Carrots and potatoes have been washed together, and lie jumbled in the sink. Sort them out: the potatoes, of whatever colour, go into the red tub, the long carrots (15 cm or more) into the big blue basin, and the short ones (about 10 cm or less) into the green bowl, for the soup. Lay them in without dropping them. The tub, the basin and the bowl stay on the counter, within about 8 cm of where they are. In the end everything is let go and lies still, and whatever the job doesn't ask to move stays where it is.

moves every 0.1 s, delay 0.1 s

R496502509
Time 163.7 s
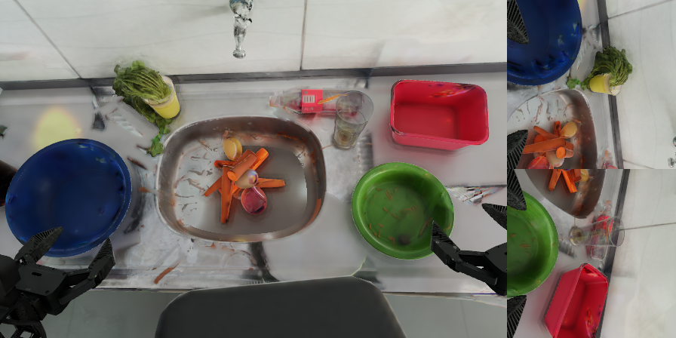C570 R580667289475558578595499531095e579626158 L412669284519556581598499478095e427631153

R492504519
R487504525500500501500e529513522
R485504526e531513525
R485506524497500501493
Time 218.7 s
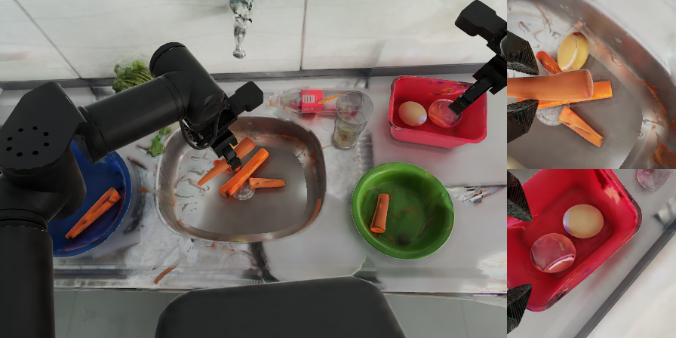C570 R610687355500599511577493563075e605594273 L472716333509600500561494421030e427606286

hold
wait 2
R494499499 L496488492
R488499497 L491476484
R489499499 L493481491
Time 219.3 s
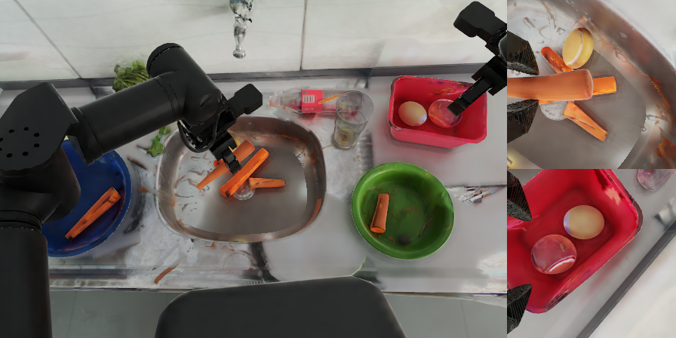C570 R609687354500599511577493563075e605594273 L471713330509600499561493421030e423605285

R484498496 L492482491
R476498491500499500500 L487478483
R469498490 L484474481
R470499488500496501500 L484475482500502500490
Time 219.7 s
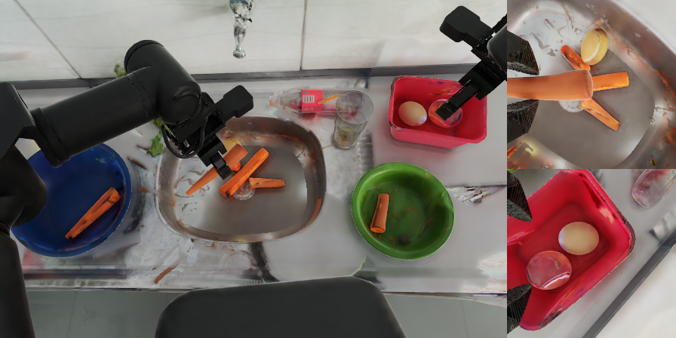C570 R601687351500599511577493564075e607594272 L467704323509600499561493421030e413602283

R472499485500495501500 L482476481
R473500484500495501500 L481476482
R474501483499494502495 L480477483500502501490e477477490
R475502481499493502495 L479477483e479474490
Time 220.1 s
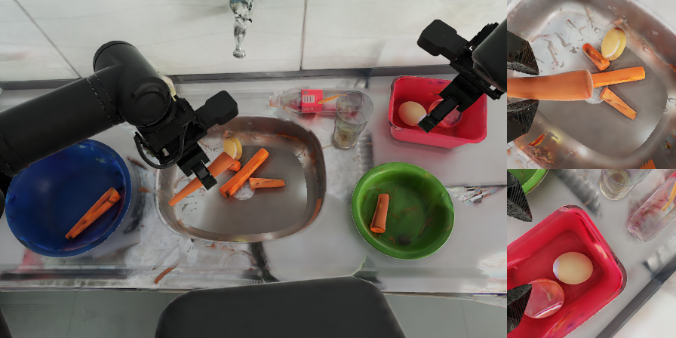C570 R590687345498599511573494569075e609594270 L460695314509600497559493420030e403597278

R482501486500495501500 L482482489
R484501486500495501500 L481486491500501501490
R482501484500495501500 L480485487
R481503482499494501500 L477483488500501501490e482481487
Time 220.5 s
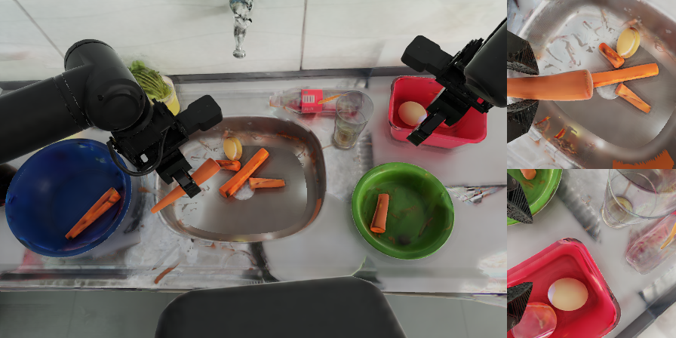C570 R582688338496599510567495574071e611595267 L452688308508600496558493419030e395590274

R480503482499494501500 L477483488e483479486
R480504480500493501495 L473483489500502501490
R478504478500493501495 L470484489
R478504477499493501494 L469485490500501501490
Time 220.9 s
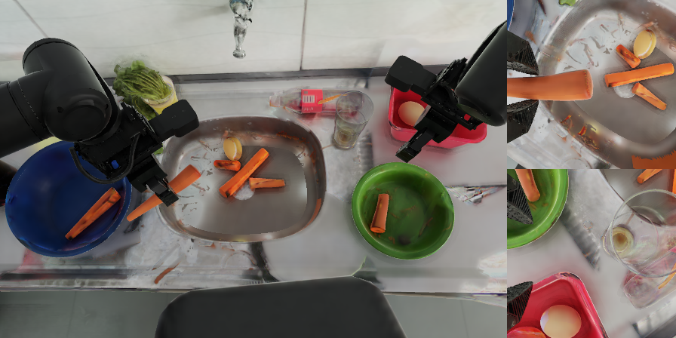C570 R575689329494599508560497580069e613596265 L442681302507600495556492418030e388584266

R477504478499492502500 L468486492500501501490e482488479
R478505479500493502500 L467488494500502501490e483488478
R477505480500493501500 L465490496
R475506480500493501500e499498502 L465494498499501501490
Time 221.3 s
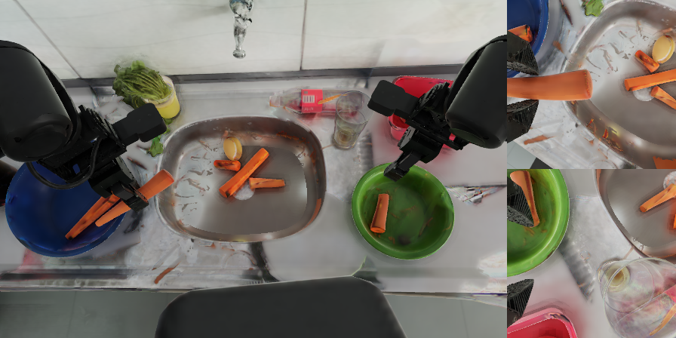C570 R566691320492599507551498586065e614597263 L429676299506600495554492416030e380580257

R474506481500492502500e498497503 L465497500
R474504485500492502495 L465501502499501501490
R472504487500492502495 L465503504
R468505488500492502494 L466506506499501501490
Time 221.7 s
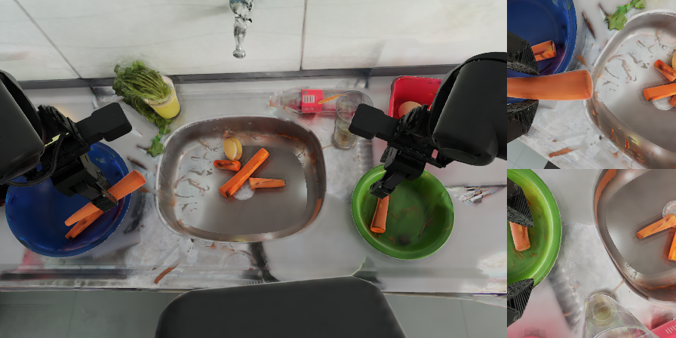C570 R557693312489599506542499591063e613597264 L414675299504600493553492416030e375580248

R467506491500492501500 L467508509499501501490
R467506494500492501500 L467512511499501501490
R466506496500492502500 L468514512
R466506500500493502500 L469516513499500501490
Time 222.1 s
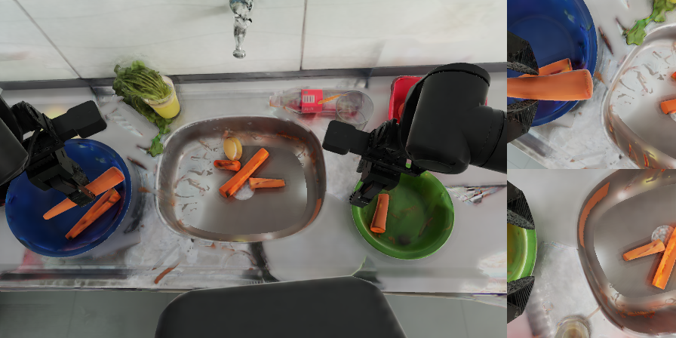C570 R544696308487599504532500595058e609600269 L400679303503600492551491414030e373580244

R466506503500493502500 L471518515499501502490
R467506506500492502495e480499520 L473521515
R468507507500492502495e479498519 L474522514
R470506512501493501494 L475525514498500501490
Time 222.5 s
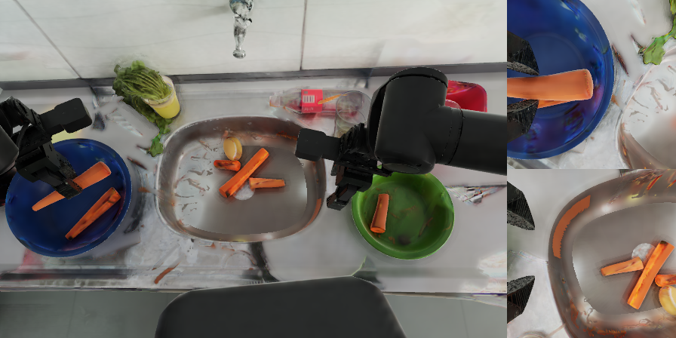C570 R531699308484599502522501597056e601602276 L389686309502600492550492414030e374582246

R469507512501493502500 L478527515
R469508512500492502500 L480529514
R472509512500493501500 L482530513
R473509514501494501500 L487530511
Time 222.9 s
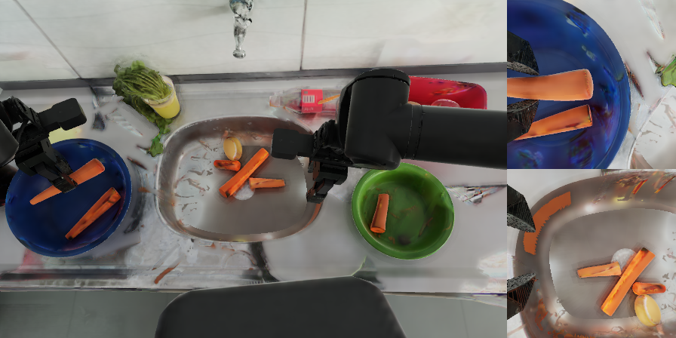C570 R520702313482598501512501599052e592603282 L380697315502600490550491414030e377586252

R475509512501494502500 L490530508e508521511
R478510512500495501500 L495523504e505518506
R479511512500496501500 L499517500
R479512512501497501500 L501509501500501500514
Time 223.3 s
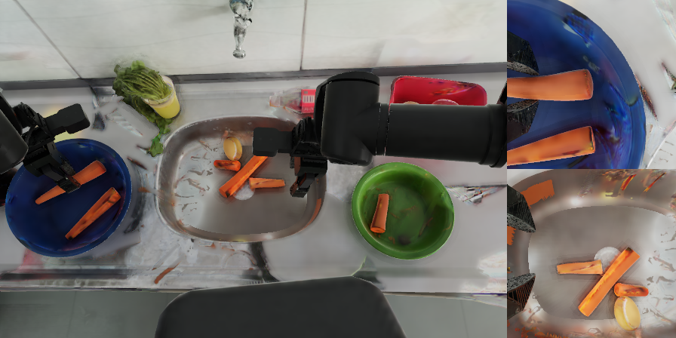C570 R510706317480598500505501600052e584604286 L377707318501599490550491414030e379592257

R480514510500497500500 L501504501500501500514
R481516509 L501497502500501500512
R481517509 L500491502501500500506
R483521508e480518501 L500478503
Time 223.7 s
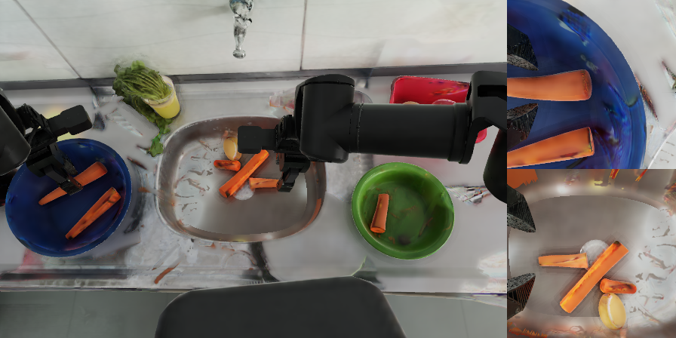C570 R503712322480598500502500600052e575607288 L377707318501599490550490414042e380592257

R483523506e480519499 L499470502
R487516501 L500478504
R491512500 L500482502
R494511502 L499482500
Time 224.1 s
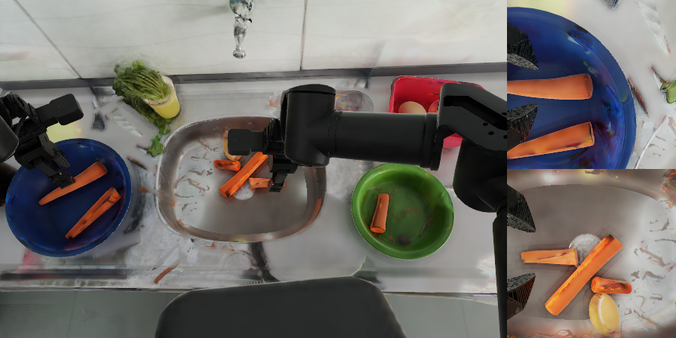C570 R498719324480598500502500600052e568613288 L377698319501600490550491414043e378588255

R494512501 L499481502
R495509501 L499485502
R496507500 L499489501
R497506500 L499491500
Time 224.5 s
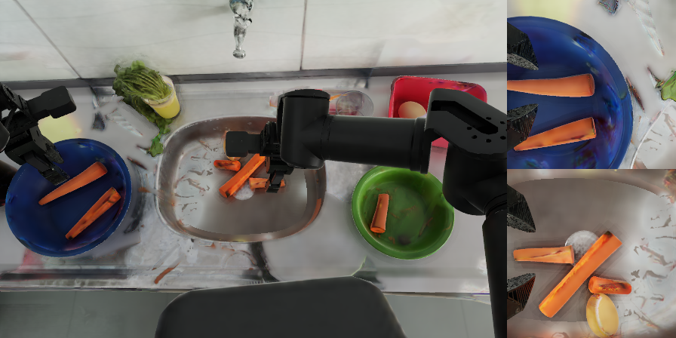C570 R496723324480598500502500600052e566615287 L377691319501600491550491414043e377586253

R497504500 L499493500
R497503500 L499494500
R497503501 L499495500
R498503500 L499495500
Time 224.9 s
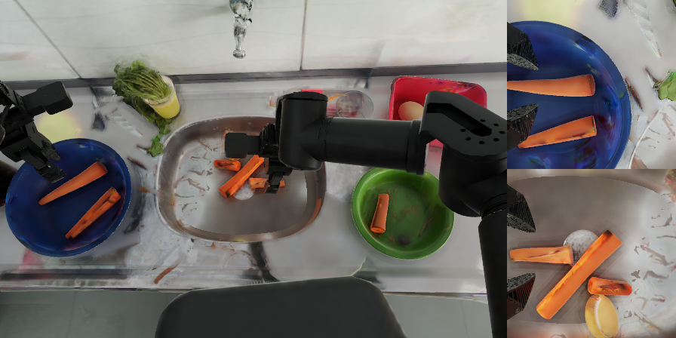C570 R496725324480598500502500600052e565616287 L377688320501600491550491414043e377585252

R498503500 L499495500
R498502500 L499495499
R498501500e501505498 L499498499e498504498
R498500501e501505498 Le499505499
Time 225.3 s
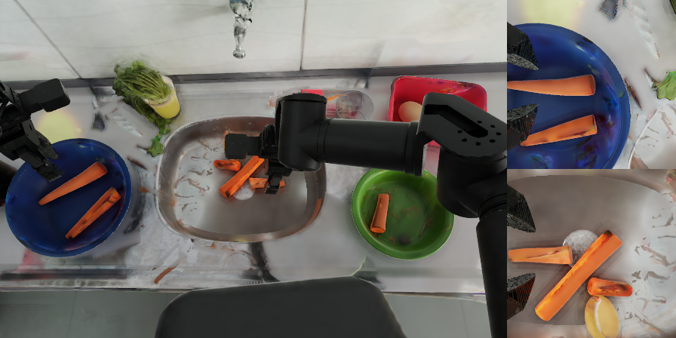C570 R496726324480598500501500600052e564617287 L377686320501600491550491414043e376584252

R498500499 L501502499
hold
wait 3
R499508502500500501495
R500517503500500500495
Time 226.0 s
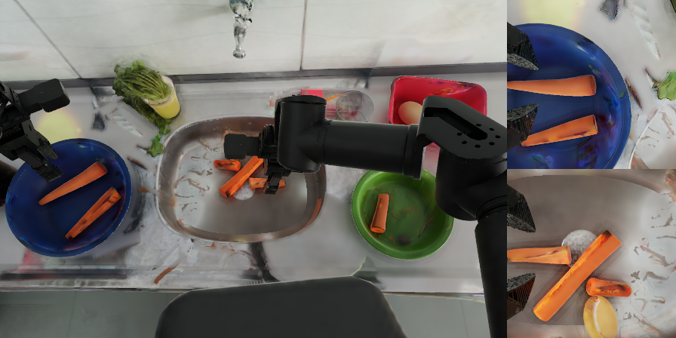C570 R495726325480598500501500600051e564618286 L377686320501600491550491414043e376585251

R500523501
R496524499
R495522498
R495521497
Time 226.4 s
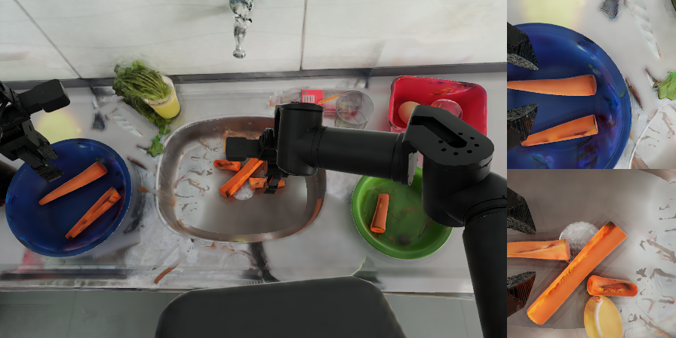C570 R495734326480598500502500600048e560622285 L377687320501600490550491414043e376585251

R496516498
R497513498e494512494
R498507499500500500460e498509495
R497503496499501501460
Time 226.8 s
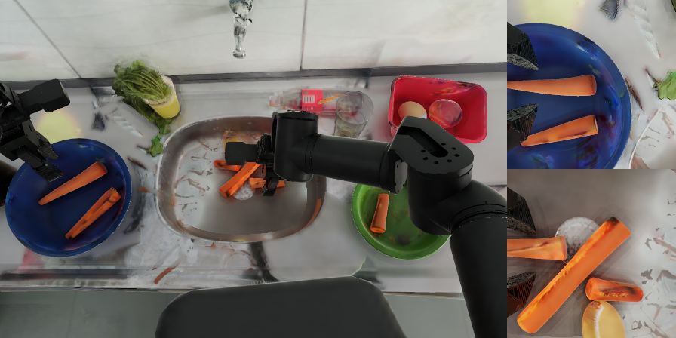C570 R494740326480598500501500600043e557626283 L377686320501600490550491414043e376585251

R498501498500500501462
R499500499500500500476
R499500499500500500476
R499500500500500500476
